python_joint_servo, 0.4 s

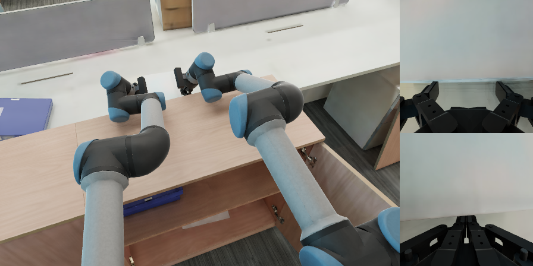R joints -180 -7 35 -146 -76 -84, 964 -56 320, 44 24 -87, 90 -9 43, 1. L joints -190 0 22 -136 -113 86, 963 130 305, 30 -44 -85, -92 9 -37, 85. Camera -65 233 1263, 61 -22 -76, -35 -94 0
right.servo_j([-3.141, -0.121, 0.616, -2.540, -1.335, -1.475])
right.gripper.move(0.001)
left.servo_j([-3.308, 0.005, 0.389, -2.371, -1.969, 1.504])
left.gripper.move(0.085)

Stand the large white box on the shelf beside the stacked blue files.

right.servo_j([-3.132, -0.112, 0.605, -2.536, -1.337, -1.468])
right.gripper.move(0.000)
left.servo_j([-3.317, 0.004, 0.388, -2.373, -1.966, 1.499])
